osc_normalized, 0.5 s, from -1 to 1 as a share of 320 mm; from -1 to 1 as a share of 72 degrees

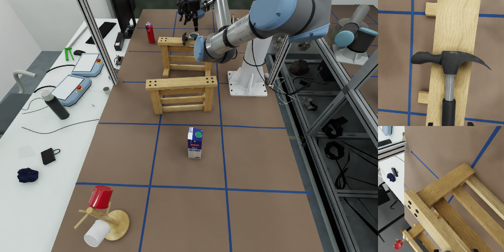R 477 -331 300, 25 81 -54, -68 -25 -69, 43. L 379 -170 337, -11 9 -99, 4 -99 -10, 46. Camera 380 1127 1011, 3 -58 -81, -100 -3 -1

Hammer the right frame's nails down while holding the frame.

[0.000, 0.000, 0.000, 0.000, 0.000, 0.000, 0.01, 0.001, 0.001, 0.013, 0.000, 0.000, 0.000, -0.04]
